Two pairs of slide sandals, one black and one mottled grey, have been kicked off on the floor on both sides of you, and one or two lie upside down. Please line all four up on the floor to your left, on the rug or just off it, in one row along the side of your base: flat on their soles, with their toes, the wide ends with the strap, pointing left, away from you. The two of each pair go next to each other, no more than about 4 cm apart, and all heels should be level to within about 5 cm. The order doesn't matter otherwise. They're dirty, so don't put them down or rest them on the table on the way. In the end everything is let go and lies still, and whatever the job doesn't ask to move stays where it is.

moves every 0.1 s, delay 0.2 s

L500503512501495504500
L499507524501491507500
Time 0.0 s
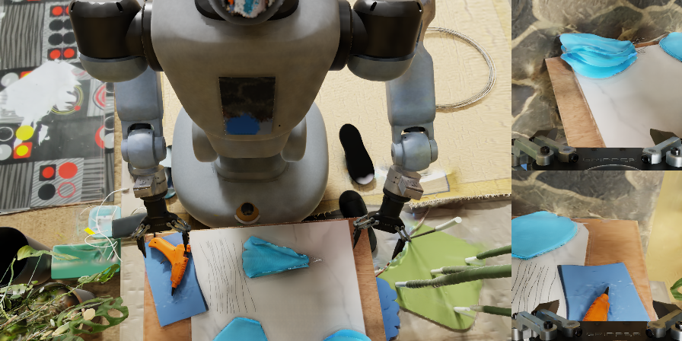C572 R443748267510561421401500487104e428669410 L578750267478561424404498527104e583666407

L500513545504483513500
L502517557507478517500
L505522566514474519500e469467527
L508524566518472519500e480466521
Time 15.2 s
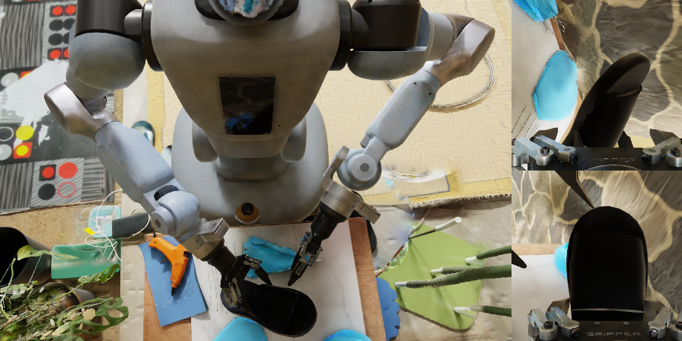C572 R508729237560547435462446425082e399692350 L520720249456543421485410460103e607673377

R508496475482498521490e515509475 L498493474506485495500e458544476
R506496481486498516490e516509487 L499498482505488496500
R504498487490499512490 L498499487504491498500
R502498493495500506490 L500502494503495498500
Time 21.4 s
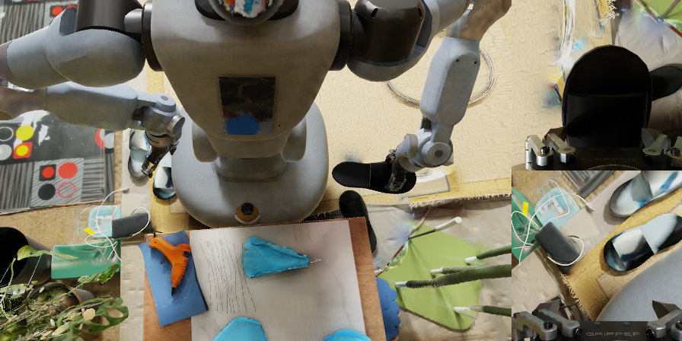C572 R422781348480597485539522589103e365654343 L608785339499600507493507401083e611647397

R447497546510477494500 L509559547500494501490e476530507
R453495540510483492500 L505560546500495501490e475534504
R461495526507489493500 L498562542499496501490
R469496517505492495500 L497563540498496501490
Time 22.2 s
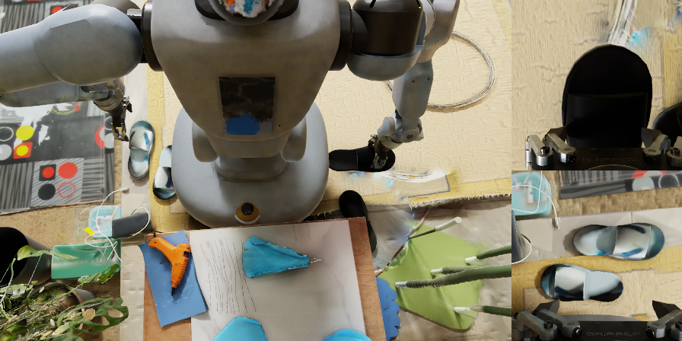C572 R398779374500600500499500600103e360636328 L610831367495600502503502400083e595671395

R499501496 L504517502
R499501497 L503506502
R499501498 L503501503
R499501498 L502500502
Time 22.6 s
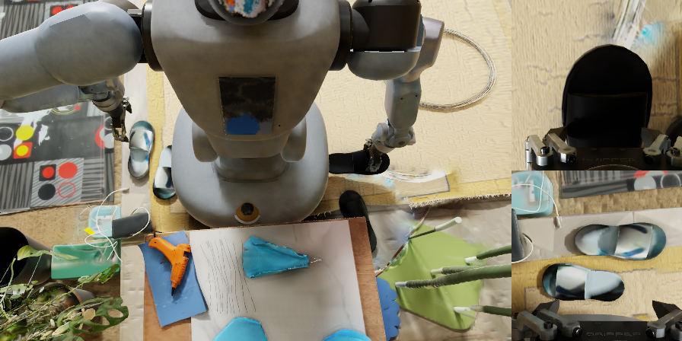C572 R398779374500600500499500600103e361638324 L610840368495600502503502400083e592679388

R499501497 L502500501
R500501497 L502500501
hold
hold
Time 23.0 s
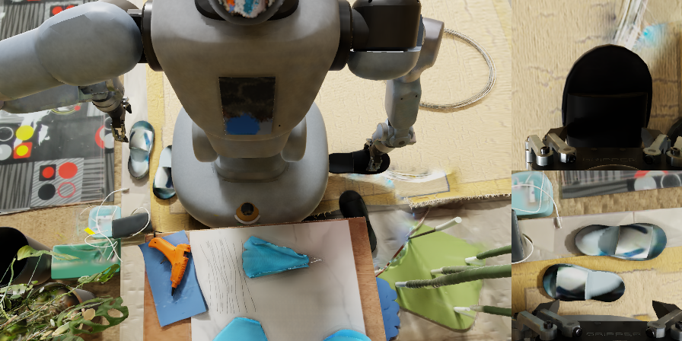C572 R398779374500600500499500600103e361639324 L610840368496600502503503400083e592680388

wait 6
R497510503501507502500 L501510500499499500490
R494520505502513503500 L502520500
R492534508502521505500 L501527501498499500490
R488543511502527508500e515541499 L501529501
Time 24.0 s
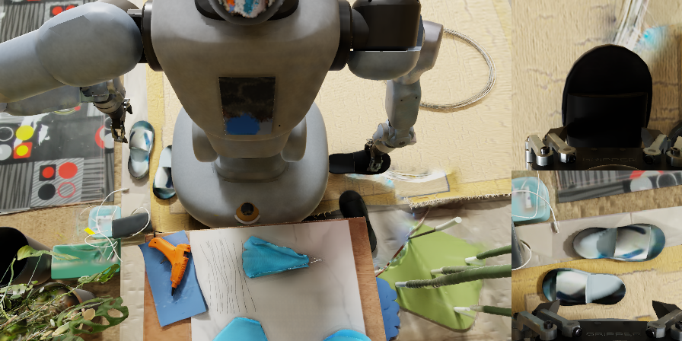C572 R397783374498600501509499600103e363643323 L611843368496600501504502400083e591683384

R487550512502531509500e517544505 L502526504499499500490
R485553512501534509500 L502523503
R483553512500535509500 L501517504
R483552513500535509500 L500513503500499500490
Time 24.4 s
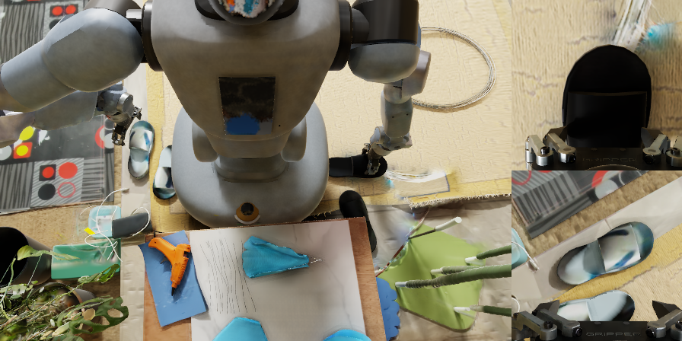C572 R393802379488599508553500585103e369658325 L612853367495600498505498400082e587692372

R482550513500536509500 L500507503500499500526
R482549511499536509500 L500504503501499499526
R482546510498536508500 L499491502501500499522
R482545510497536508500 L498479502500501500508
